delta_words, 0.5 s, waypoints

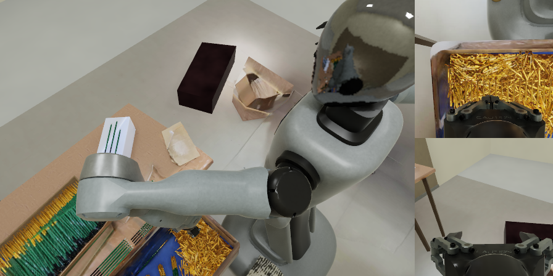R 461 751 957, -79 57 20, 24 -1 97, 101. L -68 1085 224, -1 100 0, 73 0 -69, 2. Camera 1163, 0 86 52, 100 0 0

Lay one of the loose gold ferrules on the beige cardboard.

L left 10 up 161 away 43 tipaway 0 close 2
